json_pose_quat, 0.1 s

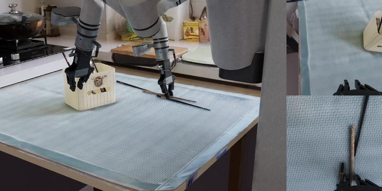R 307 -118 12, -18 1 -98, -2 -100 0, 19. L 370 327 153, 37 -8 -92, -20 -98 1, 20. Camera -435 1183 511, 52 -79 -32, -84 -55 -1
{"right": {"position": [0.307, -0.118, 0.012], "rotation": [0.002, -0.996, 0.011, 0.089], "gripper": 0.019}, "left": {"position": [0.370, 0.327, 0.153], "rotation": [0.023, 0.976, -0.101, 0.193], "gripper": 0.020}}

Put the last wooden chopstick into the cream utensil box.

{"right": {"position": [0.307, -0.117, 0.013], "rotation": [0.001, -0.996, 0.011, 0.089]}}
